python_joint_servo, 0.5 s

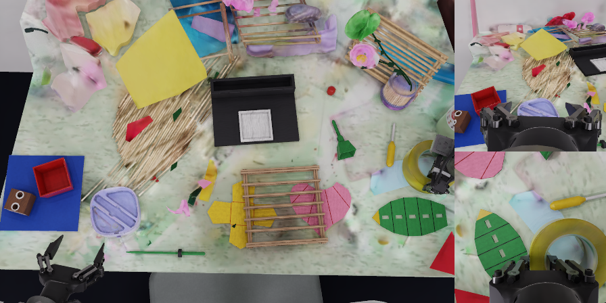R joints 63 33 -152 92 61 -15 -29, 361 -479 62, 0 3 -100, 88 -48 -2, 28. L joints 118 -69 -71 -137 -23 33 32, 289 321 218, 77 -24 -59, -29 -96 1, 89. Camera 124 37 1326, 28 -3 -96, -11 -99 0
right.servo_j([1.105, 0.583, -2.656, 1.605, 1.068, -0.268, -0.502])
right.gripper.move(0.028)
left.servo_j([2.054, -1.206, -1.240, -2.384, -0.402, 0.575, 0.563])
left.gripper.move(0.089)

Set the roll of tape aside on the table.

right.servo_j([1.019, 0.547, -2.581, 1.504, 0.954, -0.230, -0.548])
right.gripper.move(0.014)
